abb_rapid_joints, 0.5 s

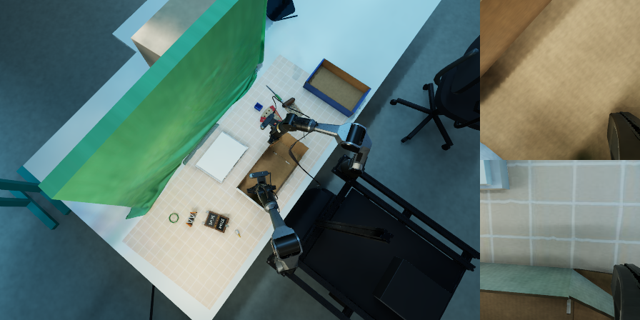R joints 17 114 -86 5 53 11, 420 -159 79, 20 13 -97, 5 -99 -12, 0. L joints -37 107 -61 -2 37 12, 301 86 15, 13 -13 -98, -69 -72 0, 0. Camera 319 238 1218, 13 -16 -98, -78 -63 0
T_ROB_R: MoveAbsJ [16.6,114.2,-86.0,4.9,53.4,11.5], vmax, fine, tool0;
T_ROB_R: g_MoveTo 0.0;
T_ROB_L: MoveAbsJ [-37.4,106.9,-61.1,-1.9,37.3,11.6], vmax, fine, tool0;
T_ROB_L: g_MoveTo 0.0;

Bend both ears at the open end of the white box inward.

T_ROB_R: MoveAbsJ [19.1,108.8,-70.7,5.9,44.2,12.4], vmax, fine, tool0;
T_ROB_L: MoveAbsJ [-37.3,107.9,-60.3,-2.4,35.5,11.8], vmax, fine, tool0;
